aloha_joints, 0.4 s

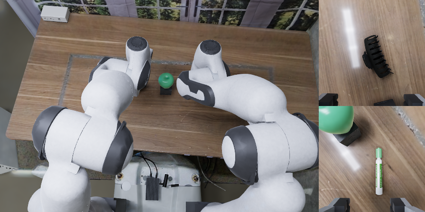R joints -5 19 14 -125 -8 144 9, 555 -158 150, 1 0 -100, 78 -63 1, 42. L joints -33 24 17 -120 -10 143 -41, 565 91 140, 2 1 -100, 97 -23 1, 69. Camera 61 -1 1163, 35 1 -94, 4 -100 1
[-0.573, 0.422, 0.292, -2.092, -0.172, 2.502, -0.718, 0.88, -0.081, 0.339, 0.247, -2.180, -0.148, 2.510, 0.164, 0.54]

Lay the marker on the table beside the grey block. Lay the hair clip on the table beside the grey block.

[-0.583, 0.124, 0.270, -2.299, -0.051, 2.414, -0.372, 0.87, -0.099, 0.236, 0.264, -2.259, -0.106, 2.484, 0.131, 0.56]
